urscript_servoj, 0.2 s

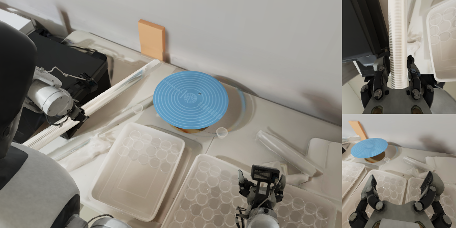R joints -102 -59 126 -101 -47 -37 26, 439 -471 218, 94 24 -24, 24 -97 0, 120. L joints -36 -58 46 -119 -45 51 -17, 412 165 194, 42 7 -91, -25 -95 -19, 40. Camera -66 -405 1108, 54 25 -81, 41 -91 0
servoj([-1.7720, -1.0285, 2.2065, -1.7598, -0.8200, -0.6532, 0.4541]) # right
rq_move(0) # right
servoj([-0.6240, -1.0163, 0.8002, -2.0728, -0.7897, 0.8837, -0.3001]) # left
rq_move(170) # left

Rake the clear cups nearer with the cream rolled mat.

servoj([-0.4564, -1.0910, 0.8070, -1.9274, -0.7568, 0.9010, -0.1710]) # left
rq_move(255) # left
